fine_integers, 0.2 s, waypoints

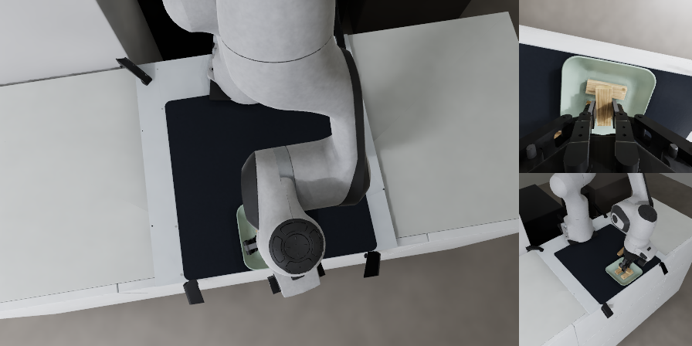R 366 65 54, -17 -6 -98, 36 -93 0, 21. Camera 480 46 944, -26 -2 -97, -2 100 -1
36572,6525,5363,30493,5672,-2751,2059

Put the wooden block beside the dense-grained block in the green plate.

36575,6243,5541,30432,5677,-2758,0
